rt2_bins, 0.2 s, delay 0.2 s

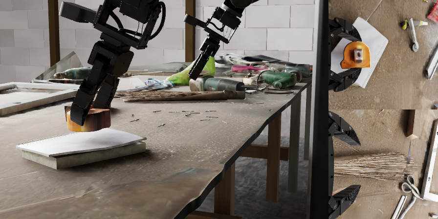R 258 -401 74, 50 9 -86, 18 -98 0, 105. L 332 399 74, 41 -3 -91, -8 -100 0, 75. Camera -23 1308 243, 21 -96 -16, -98 -21 0

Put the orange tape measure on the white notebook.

0 128 128 128 128 128 128 0 128 129 128 128 128 128 135
